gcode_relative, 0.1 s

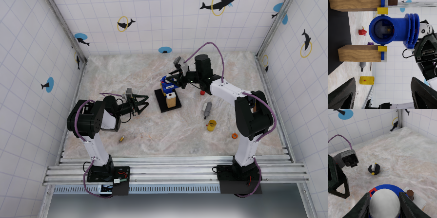R 422 5 207, 30 90 -31, 91 -37 -18, 31. L 339 128 121, 41 -91 -6, 2 -6 100, 59. Camera -174 2 945, 49 4 -87, 0 -100 -4

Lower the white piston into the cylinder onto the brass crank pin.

T1 G91 G1 X-0.1 Y0.8 Z-0.5 A-1.4 B-0.4 C-0.1 S24.1
T2 G91 G1 X0.0 Y0.0 Z0.0 A0.0 B0.0 C0.0 S59.7
